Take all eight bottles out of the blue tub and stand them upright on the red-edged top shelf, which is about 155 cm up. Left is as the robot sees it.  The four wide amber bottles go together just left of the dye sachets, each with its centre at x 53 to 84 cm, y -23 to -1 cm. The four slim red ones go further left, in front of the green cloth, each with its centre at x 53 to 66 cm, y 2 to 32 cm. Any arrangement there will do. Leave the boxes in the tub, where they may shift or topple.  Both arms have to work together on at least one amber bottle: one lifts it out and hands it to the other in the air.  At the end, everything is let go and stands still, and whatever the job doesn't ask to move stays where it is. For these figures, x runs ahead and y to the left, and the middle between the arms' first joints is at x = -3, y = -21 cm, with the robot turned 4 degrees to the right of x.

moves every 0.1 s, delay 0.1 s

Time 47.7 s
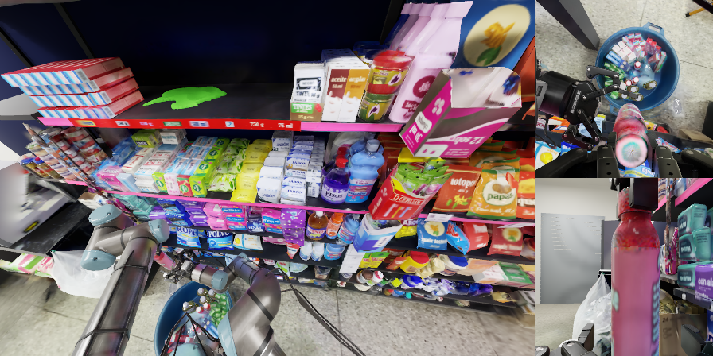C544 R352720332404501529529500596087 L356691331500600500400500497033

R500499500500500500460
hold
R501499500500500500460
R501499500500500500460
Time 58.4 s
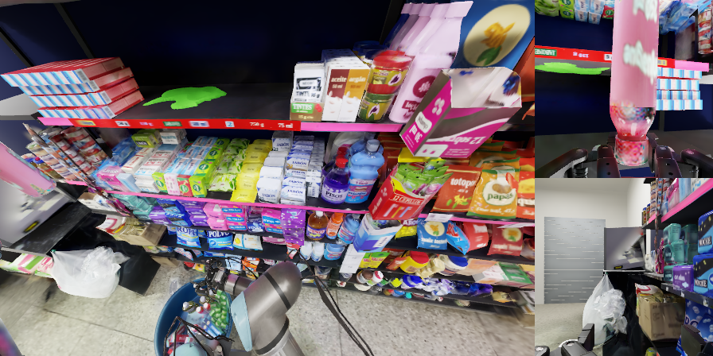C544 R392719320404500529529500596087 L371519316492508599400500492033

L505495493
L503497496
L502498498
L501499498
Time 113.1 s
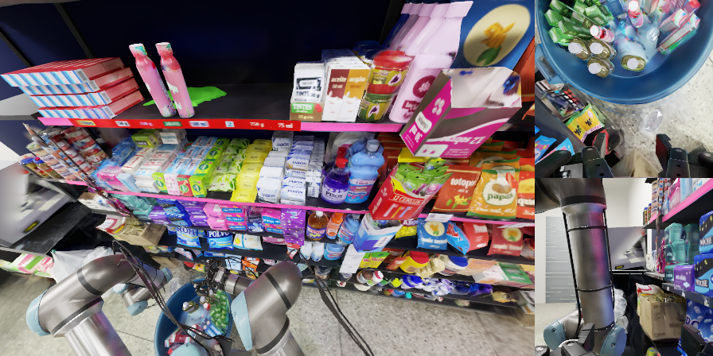C544 R393719320404500529529500596087 L297819326499598519421511439056

L534601463493492498500
L542607454492492498500
L548608447492492499500
L540585456494493499500
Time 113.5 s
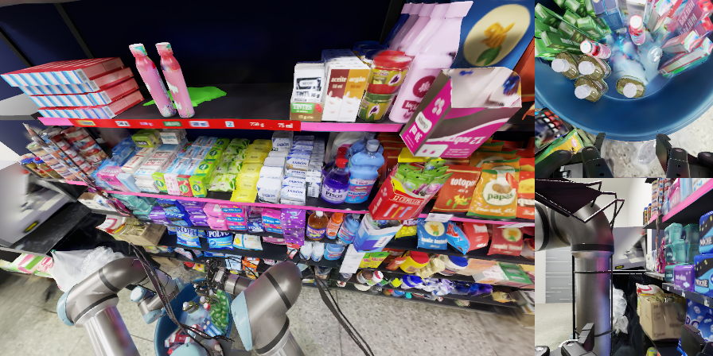C544 R393719320404500529529500596087 L306846315500599512426508433056

L546587449494493499500
L550585445494493499500
L554585439493493499500
L556581436493493500500
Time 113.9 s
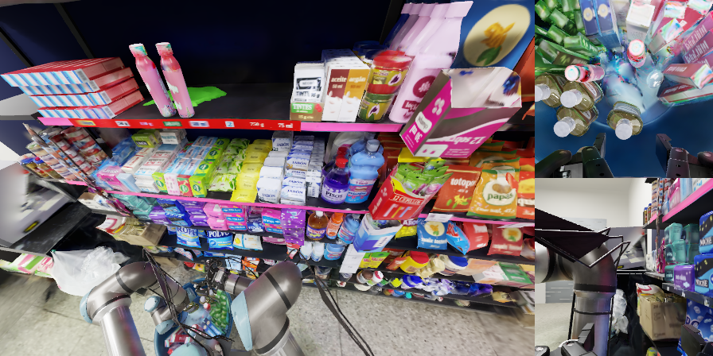C544 R393719320404500529529500596087 L318867303500600507430505428056

L554572439494493500500
L548560445494494500500
L540547455496495500500
L529533467497496500500
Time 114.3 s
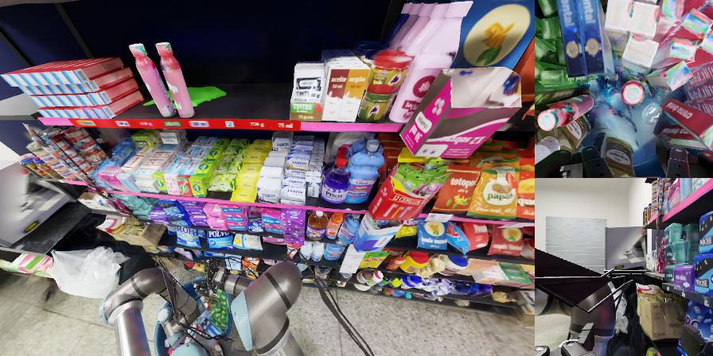C544 R393719320404500529529500596087 L330884288500600502434501425056

L519521479
L511512488
L505506494
L502503497
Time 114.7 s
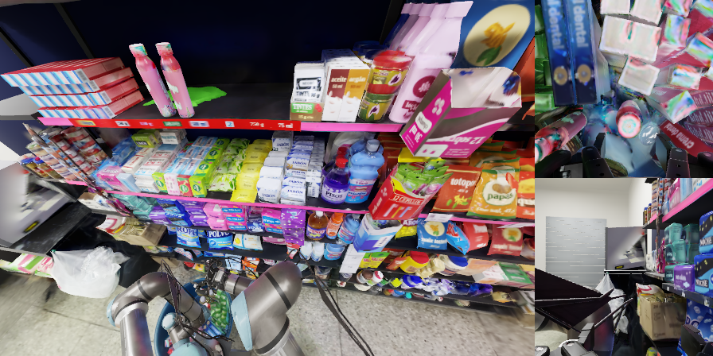C544 R393719320404500529529500596087 L334889283500600500436500423056

hold
hold
hold
hold
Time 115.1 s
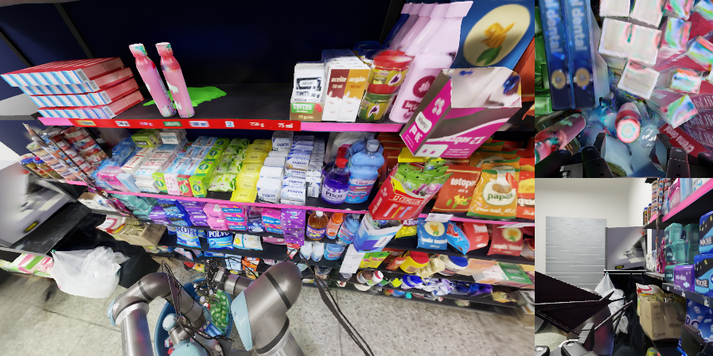C544 R393719320404500529529500596087 L335889283500600500436500423056

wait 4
L500506501
L500512500
L501518500
L502523499
L502521498
L502522498
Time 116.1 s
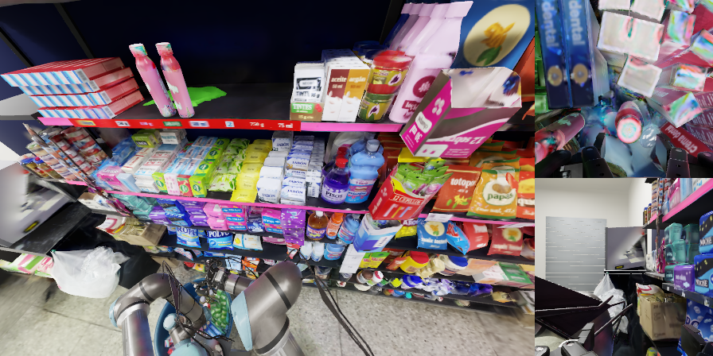C544 R393719320404500529529500596087 L334893283500600500436500423056

L502523498
L503524498
L503525498
L503522498
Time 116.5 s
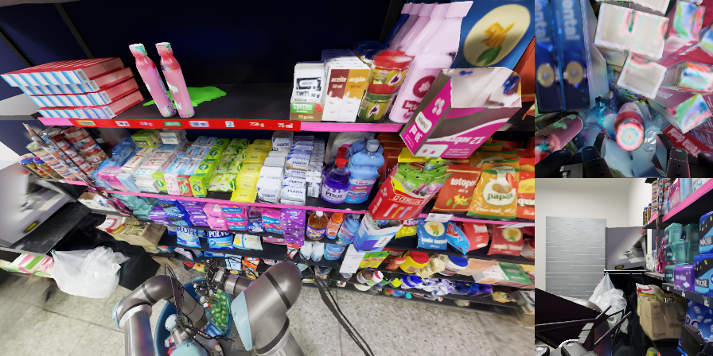C544 R393719320404500529529500596087 L334898283500600500436500423056

L502517498500500500460
L502513499500500500460
L502508499500500500460
L502505499
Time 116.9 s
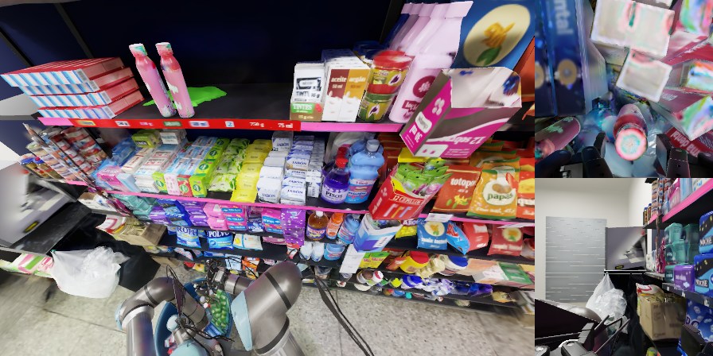C544 R393719320404500529529500596087 L334902283499600500436500423046

L502503498499500499460
L502503498499500499467
L503497498499500499467
L503490498500500499467
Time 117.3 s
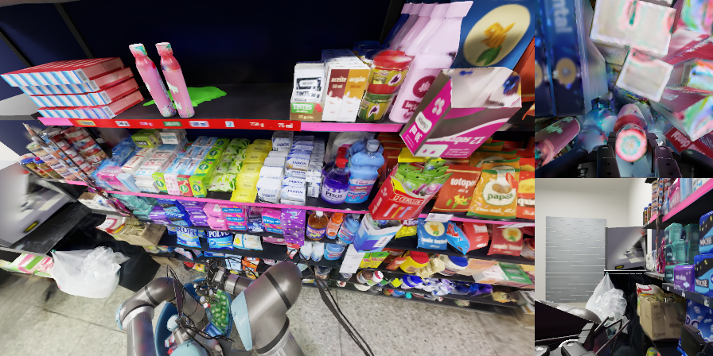C544 R393719320404500529529500596087 L334902283500600500436500423033

L502484498
L501479499
L500477500
L501476499
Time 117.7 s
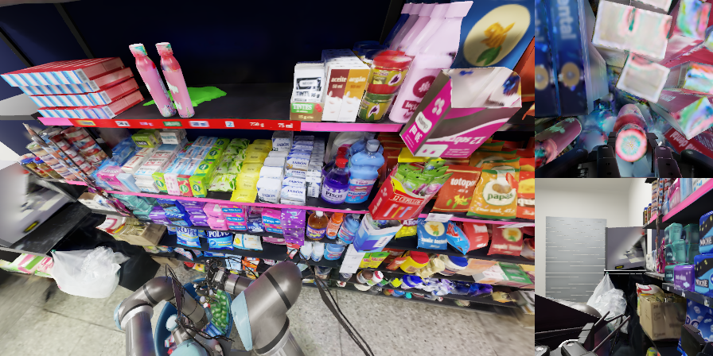C544 R393719320404500529529500596087 L335899283500600500436500423033

L501476500
L501476499
L501480499
L501480499
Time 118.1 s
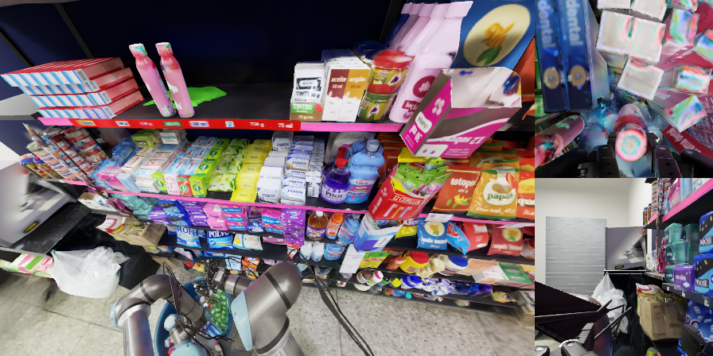C544 R393719320404500529529500596087 L335893283500600500436500423033

L501480500
L501478500
L501477500
L501476500
